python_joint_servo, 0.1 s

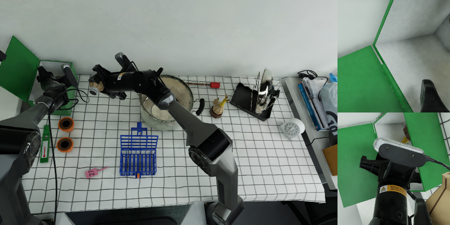R joints 39 122 -112 29 40 50, 435 112 226, 38 68 -63, -30 -55 -78, 47. L joints -8 121 -79 78 31 -14, 538 328 97, 67 43 -61, -52 -30 -80, 34. Camera -1 12 864, 44 -19 -88, -10 -98 16
right.servo_j([0.676, 2.128, -1.960, 0.508, 0.696, 0.879])
right.gripper.move(0.047)
left.servo_j([-0.140, 2.107, -1.377, 1.362, 0.549, -0.241])
left.gripper.move(0.034)

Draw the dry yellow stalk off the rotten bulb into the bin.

right.servo_j([0.698, 2.267, -2.088, 0.579, 0.742, 0.935])
right.gripper.move(0.001)
left.servo_j([-0.139, 2.057, -1.407, 1.267, 0.573, -0.135])
left.gripper.move(0.035)
